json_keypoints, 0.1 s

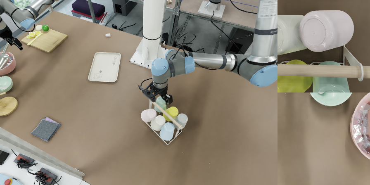R 495 -807 213, -6 -5 -100, -6 -100 6, 88. L 447 247 162, -9 11 -99, -40 -91 -7, 88. Camera 977 342 1028, -50 -23 -83, -41 91 0
{"right": {"points": [501.4, -800.6, 332.8, 497.8, -753.2, 210.1, 491.4, -861.0, 216.3]}, "left": {"points": [457.3, 233.7, 281.0, 425.2, 197.9, 158.5, 468.5, 296.7, 166.0]}}

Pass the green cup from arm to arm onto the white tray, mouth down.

{"left": {"points": [457.7, 234.7, 275.0, 425.6, 198.9, 152.5, 468.9, 297.7, 160.0]}}
